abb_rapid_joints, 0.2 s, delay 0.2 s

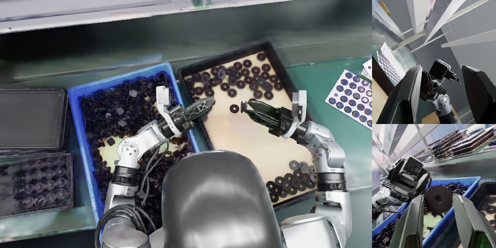R joints -16 -35 -15 0 54 29 67, 285 -139 169, 49 86 13, 79 -38 -48, 27. L joints -37 19 -10 6 -90 46 -26, 302 -41 196, 33 -88 34, -49 14 86, 41. Camera 50 46 756, 34 -4 -94, -11 -99 1
T_ROB_R: MoveAbsJ [-15.9,-34.6,-14.8,0.3,54.4,28.6,66.7], vmax, fine, tool0;
T_ROB_R: g_MoveTo 26.8;
T_ROB_L: MoveAbsJ [-36.9,18.8,-9.8,5.9,-90.4,46.1,-26.3], vmax, fine, tool0;
T_ROB_L: g_MoveTo 41.0;

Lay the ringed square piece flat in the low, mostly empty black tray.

T_ROB_R: MoveAbsJ [-15.6,-29.4,-16.5,-1.0,58.2,28.1,67.9], vmax, fine, tool0;
T_ROB_R: g_MoveTo 0.0;
T_ROB_L: MoveAbsJ [-36.3,15.9,-11.8,4.3,-88.8,44.0,-24.5], vmax, fine, tool0;
T_ROB_L: g_MoveTo 42.0;
